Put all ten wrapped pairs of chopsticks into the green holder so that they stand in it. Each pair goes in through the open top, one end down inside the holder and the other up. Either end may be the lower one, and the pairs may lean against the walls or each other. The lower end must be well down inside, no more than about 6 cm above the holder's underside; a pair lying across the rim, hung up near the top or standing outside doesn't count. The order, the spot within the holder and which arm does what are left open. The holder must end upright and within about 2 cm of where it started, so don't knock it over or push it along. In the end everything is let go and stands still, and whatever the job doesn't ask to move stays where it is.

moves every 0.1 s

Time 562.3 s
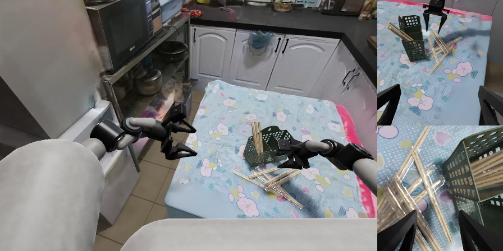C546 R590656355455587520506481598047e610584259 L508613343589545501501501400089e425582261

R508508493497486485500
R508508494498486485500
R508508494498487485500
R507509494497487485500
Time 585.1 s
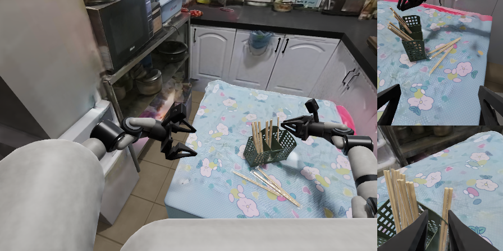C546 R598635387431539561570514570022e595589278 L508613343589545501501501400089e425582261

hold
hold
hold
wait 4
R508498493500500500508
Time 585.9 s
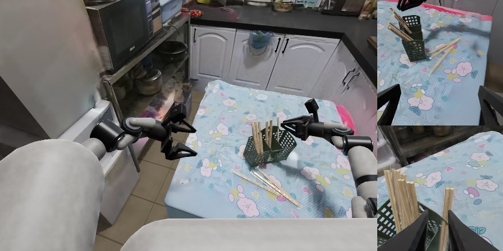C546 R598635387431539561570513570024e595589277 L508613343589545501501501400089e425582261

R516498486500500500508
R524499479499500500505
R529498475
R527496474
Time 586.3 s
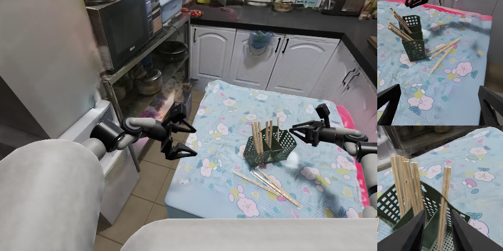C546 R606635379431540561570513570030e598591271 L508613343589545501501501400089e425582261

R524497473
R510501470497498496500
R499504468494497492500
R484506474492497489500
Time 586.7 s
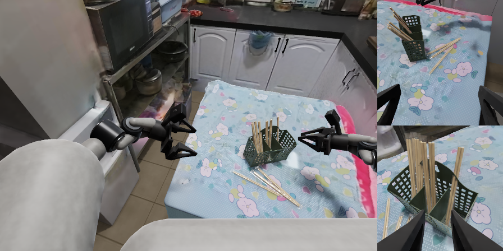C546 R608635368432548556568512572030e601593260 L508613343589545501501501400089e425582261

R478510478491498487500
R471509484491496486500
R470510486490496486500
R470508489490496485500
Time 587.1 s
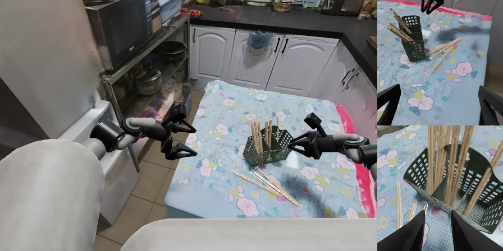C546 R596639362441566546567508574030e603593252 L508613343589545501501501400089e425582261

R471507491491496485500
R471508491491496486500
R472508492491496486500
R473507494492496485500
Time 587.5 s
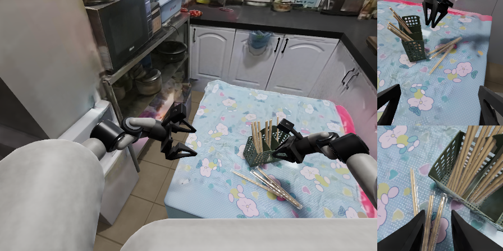C546 R582645356453583531563507577030e606591254 L508613343589545501501501400089e425582261

R475504498493496485500
R476507497493496485500
R477510497493496485500
R481514498493497485500
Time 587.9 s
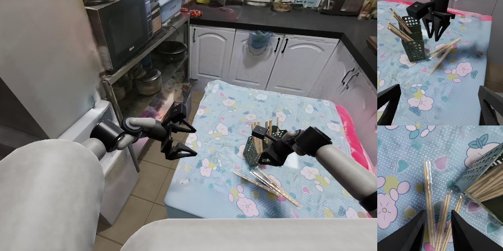C546 R570651352470594517559504581030e606587263 L508613343589545501501501400089e425582261

R485517500493497485500
R491523500492497486500
R493524501493497487500
R499513503496499491500
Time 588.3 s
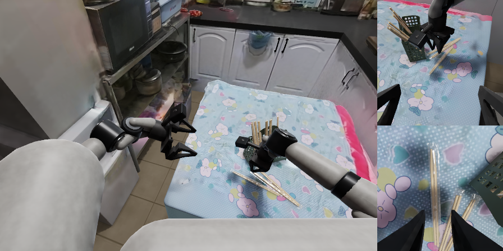C546 R566662349488599505555502583030e600585273 L508613343589545501501501400089e425582261

R498511503497499493500
R501515502496499492500
R499517499495499493500
R498510499497499496500
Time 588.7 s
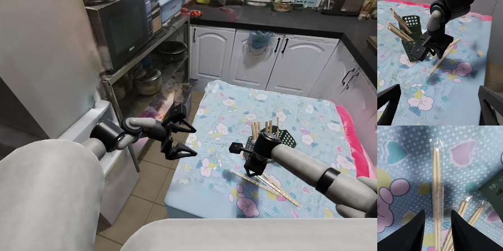C546 R565668349497600500553501585030e596585278 L508613343589545501501501400089e425582261

R500506502
R502507501
R502509499499500498500
R502508500
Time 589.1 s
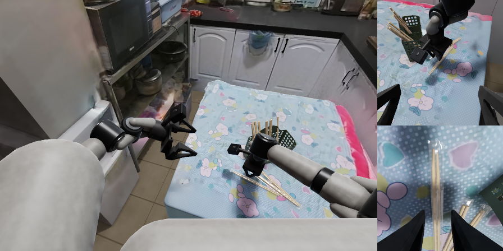C546 R565671349499600499553501585030e594586279 L508613343589545501501501400089e425582261

R501508499
R501507500
R501508498
R502507498
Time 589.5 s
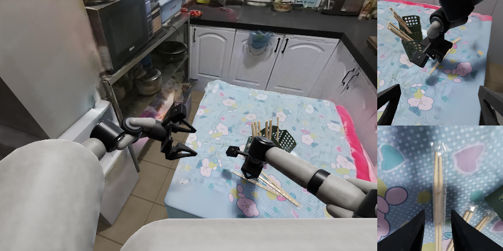C546 R564673349499600499553501585030e592587279 L508613343589545501501501400089e425582261

R503503500
R504501501
R504500501
R504500501
R504500501
R503500501
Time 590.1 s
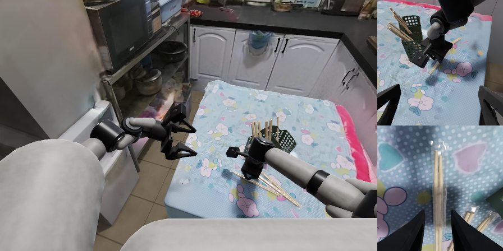C546 R564674349499600499553501585030e592587279 L508613343589545501501501400089e425582261

hold
hold
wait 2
R500504500
R500507499500499499500
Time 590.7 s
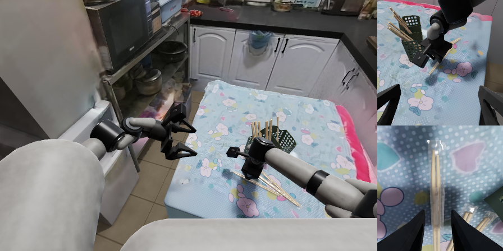C546 R565675349500600500553500585030e592588279 L508613343589545501501501400089e425582261

R499508498
R498506498
R498506497
R499507498
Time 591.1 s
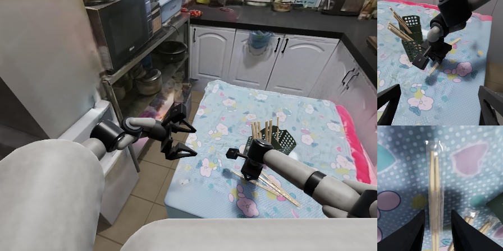C546 R565677349500600500552500585030e590588280 L508613343589545501501501400089e425582261

R499508498
R499507497
R498505498
R499502498499500500495
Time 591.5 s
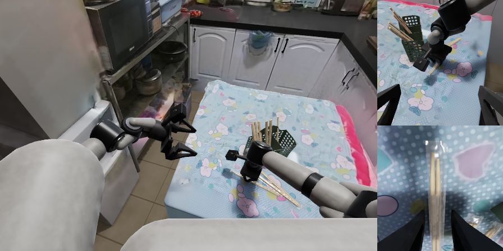C546 R565679349500600500552500585029e589589280 L508613343589545501501501400089e425582261

R499501498499500500495
R499500499500500500490
R499500499500500500490
R499499499500500501490
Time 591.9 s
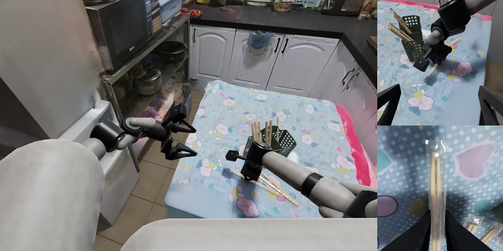C546 R565680349501600499552500585016e589589280 L508613343589545501501501400089e425582261

R499499499500500501492
R499500498499500500494
R498500499499500500495
R500499500500500500495
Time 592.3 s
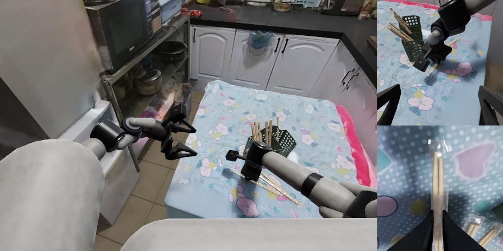C546 R565680349501600499553500585010e589589280 L508613343589545501501501400089e425582261

R499499500500500500495
R500499500500500500505
hold
hold
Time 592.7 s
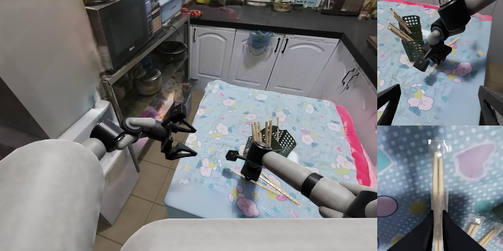C546 R565680349501600499553500585010e589589279 L508613343589545501501501400089e425582261

hold
R499491498
R498483496
R496473495503501502500
R500468494505504504500
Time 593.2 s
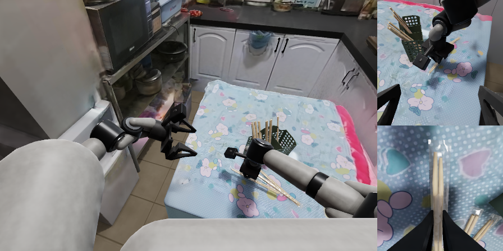C546 R562671348498600503553499585010e593588277 L508613343589545501501501400089e425582261

R501467498508505506500
R504472499509506506500
R508475506509507507500
R510476514509507507500
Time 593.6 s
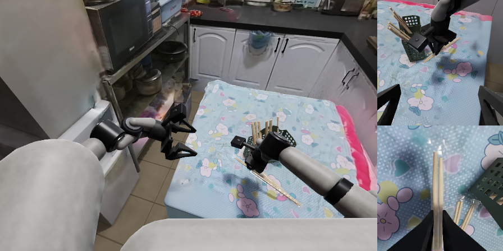C546 R563659351489598517561493579010e599589270 L508613343589545501501501400089e425582261

R513475518509506507500
R511475518510505507500
R512475518510506507500
R512476517510506508500
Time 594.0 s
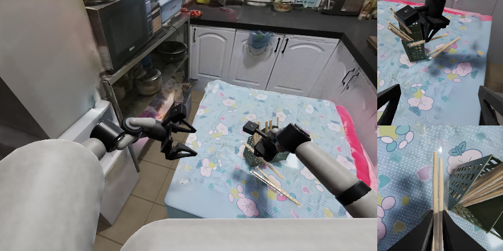C546 R569648360482593532569489572010e600591265 L508613343589545501501501400089e425582261

R512476518511506508500
R512475517511506508500
R510475517511506509500
R511474518511506509500
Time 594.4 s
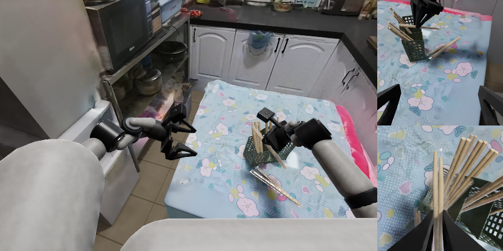C546 R576638368476584548576486563010e599594261 L508613343589545501501501400089e425582261

R512475517512507509500
R512474517512507509500
R513475516512507510500
R515474517513507510500
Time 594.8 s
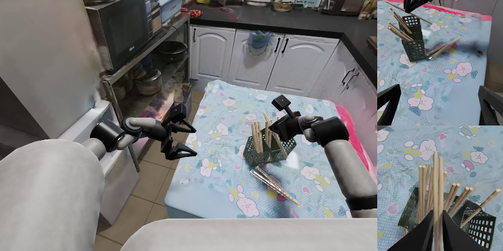C546 R582627376472571564584486553010e594599259 L508613343589545501501501400089e425582261

R517475517513507510500
R517477516513508510500
R522479517513509510500
R521482517513509511500
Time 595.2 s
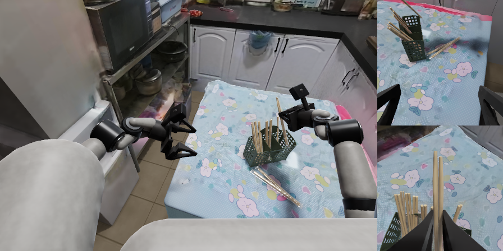C546 R590617383471553579590488541010e587603259 L508613343589545501501501400089e425582261

R523487517514509512500
R523489518515509512500
R520506514512508510500
R515518511510506508500
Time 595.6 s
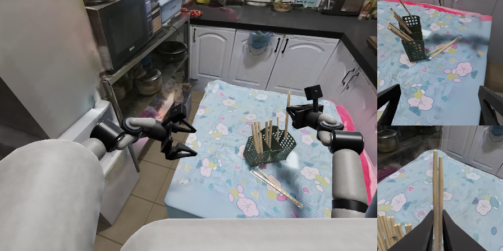C546 R597615389474536590595494530010e580605262 L508613343589545501501501400089e425582261

R509529502505503505500
R507533496
R505530493
R504530491
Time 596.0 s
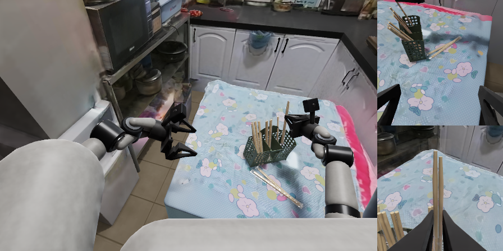C546 R600628389474530592596496528010e577606261 L508613343589545501501501400089e425582261

R503524492
R503518494
R502514496
R502513496
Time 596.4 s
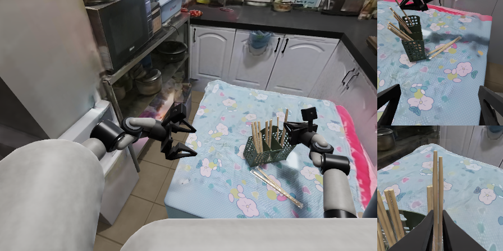C546 R601635387474530592596496528010e577607260 L508613343589545501501501400089e425582261

R502511496
R501510496
R501509496
R501509497
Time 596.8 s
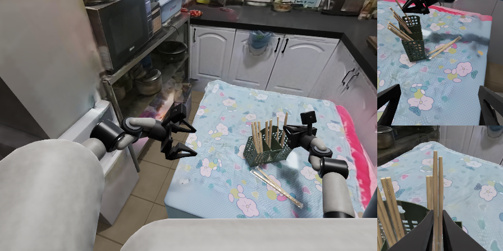C546 R601638386474530592596496528010e577607260 L508613343589545501501501400089e425582261

R501509497
R500507497
R500503498500501500514
R500502499500501500513
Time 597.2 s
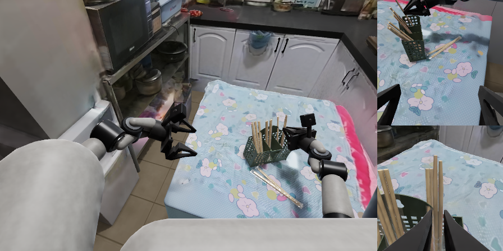C546 R602640385475531592596496528017e577607260 L508613343589545501501501400089e425582261

R500501499500500500508
hold
hold
hold
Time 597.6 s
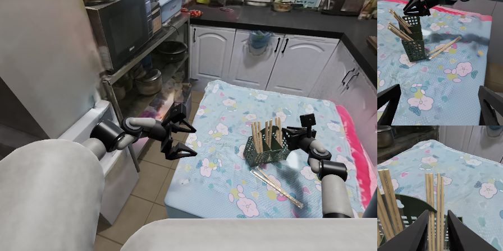C546 R602640385475530592596496528021e577607260 L508613343589545501501501400089e425582261

hold
hold
hold
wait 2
R502498490
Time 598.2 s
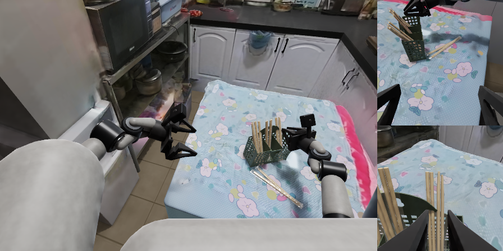C546 R601640384475530592596496528021e577607259 L508613343589545501501501400089e425582261

R504497481499500500500
R504500472494497497500
R502503469490494494500
R495507471488492492500
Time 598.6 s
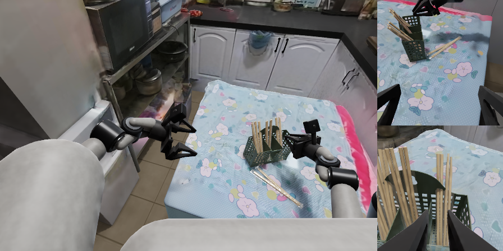C546 R601641374471539587594496533021e579608250 L508613343589545501501501400089e425582261

R489513474487492491500
R484518477487491491500
R480519479487491491500
R481518481487491491500
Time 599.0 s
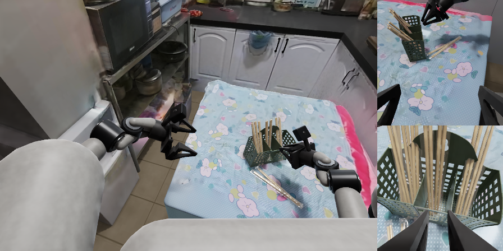C546 R594649365467557575589493545021e584607244 L508613343589545501501501400089e425582261

R481517482487491491500
R483518483487491491500
R482518483487491491500
R484519483487491491500
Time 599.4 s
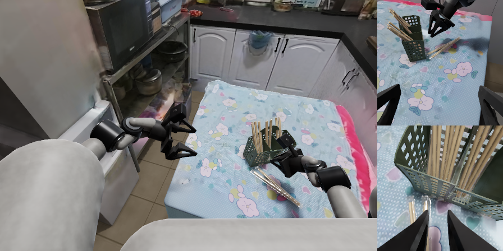C546 R587658358466572560583493555021e588605242 L508613343589545501501501400089e425582261

R485517486488491491500
R494507494494495494500
R498504498495496495500
R498509496494495494500
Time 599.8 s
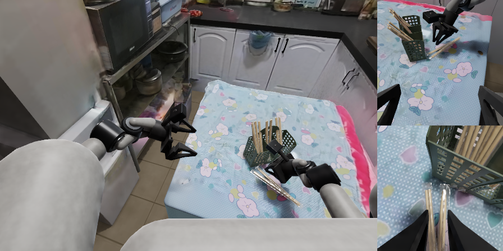C546 R581665352467583546577495564021e592603244 L508613343589545501501501400089e425582261

R495511496494495494500
R501507497495497495500
R503505499497499497500
R503504501499499497500
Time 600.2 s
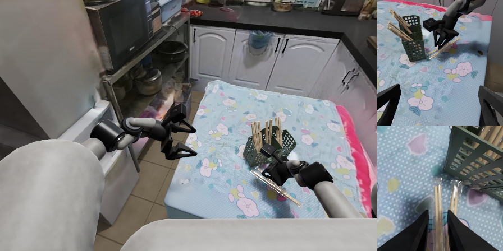C546 R579670350468586539574497568021e593601246 L508613343589545501501501400089e425582261

R502505499
R501504500
R502504501500499498500
R502505500
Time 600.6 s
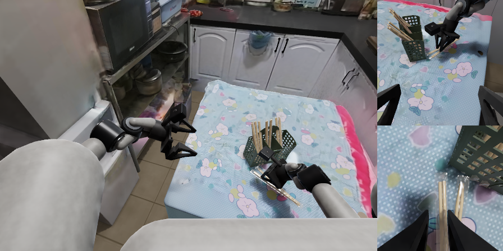C546 R579673348468588537573498568021e593601246 L508613343589545501501501400089e425582261

R500503500
R503499503
R502499502
R503498502
R503498503
R503498503
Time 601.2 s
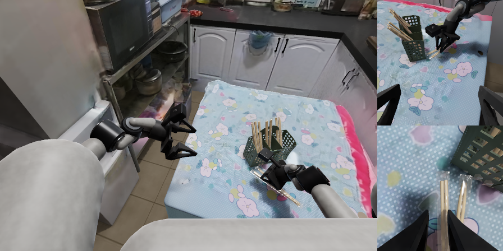C546 R579674348469588537573497569021e593601246 L508613343589545501501501400089e425582261

R503498502
R502498502
R501498502
R500498502
R500498502
R500498501
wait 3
R501502501499500499500
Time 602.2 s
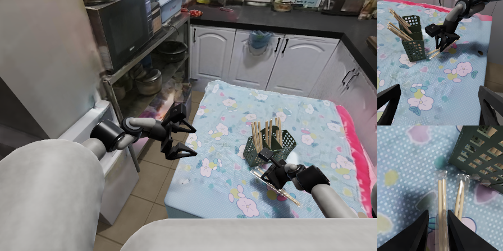C546 R579674348470588537572496569021e593601247 L508613343589545501501501400089e425582261

R501505501
R501506501499499499500
R501507501
R500506501
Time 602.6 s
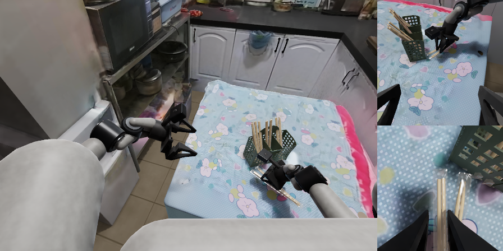C546 R580676348471589536572496570021e593601248 L508613343589545501501501400089e425582261

R500505501
R499505500
R499505500
R499504500
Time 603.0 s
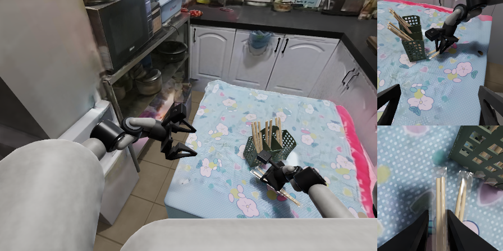C546 R580678349471589536572496570021e593602249 L508613343589545501501501400089e425582261

R499503500
R499502500500500501495
R500501500500500501495
R500500500500500500490
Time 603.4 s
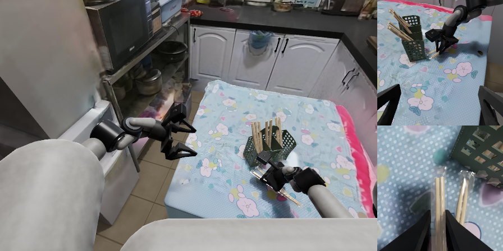C546 R580679348471589536571496570014e592602249 L508613343589545501501501400089e425582261

R499499500500500500492
R500499500500500500494
R499499500500500500495
R499499500500500500495
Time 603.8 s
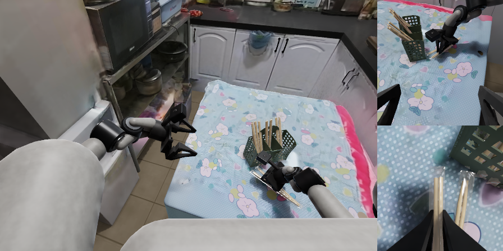C546 R580679348471589536571496570010e592602249 L508613343589545501501501400089e425582261

R499499500500500500495
R500499500500500500505
hold
hold
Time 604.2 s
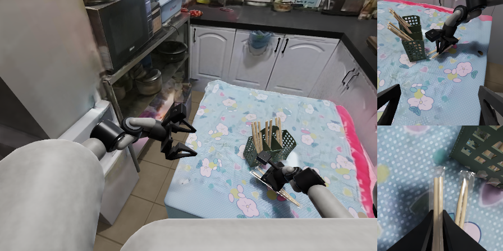C546 R580679348471589536571496570010e593602249 L508613343589545501501501400089e425582261

hold
R500492497
R501484493
R502475488502500502500
R506475480502501503500
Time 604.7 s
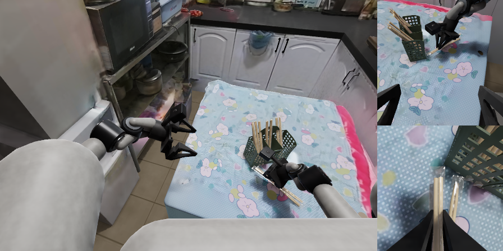C546 R581670348471587540572492569010e594601244 L508613343589545501501501400089e425582261

R504477473504502505500
R503478471506502506500
R504477480506502506500
R501474492507502507500
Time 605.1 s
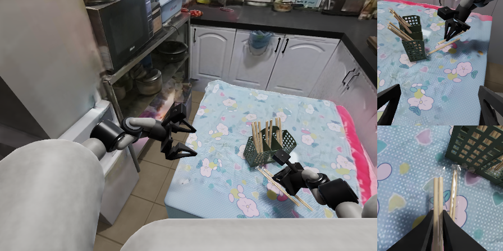C546 R584660340467581549575491565010e594601231 L508613343589545501501501400089e425582261

R501470508509502507500
R500469516509503507500
R499470519509503507500
R501468522510503507500
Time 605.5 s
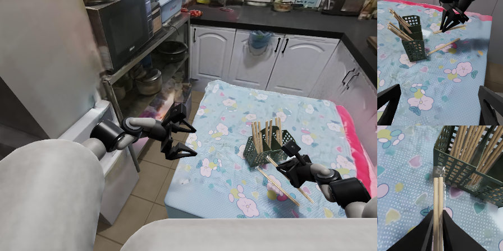C546 R586650346464572560579489561010e591602230 L508613343589545501501501400089e425582261

R503466525512503507500
R504467525512503507500
R505470525511503508500
R507471525511504508500
